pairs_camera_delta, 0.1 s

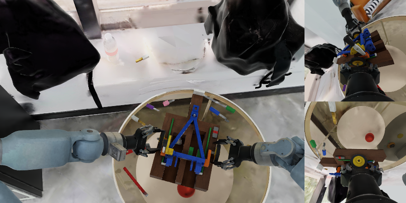R 221 187 1116, -65 12 75, -25 90 -36, 71. L 34 142 1130, 79 1 61, -20 95 24, 72. Camera 1232, 0 -40 -92

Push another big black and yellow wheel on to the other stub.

R: position x=-14 y=-2 z=-1 rotation rx=+0.3 ry=-1.0 rz=-0.1 grip=-5 | L: position x=+2 y=+4 z=-2 rotation rx=-0.3 ry=+0.3 rz=+0.3 grip=-5
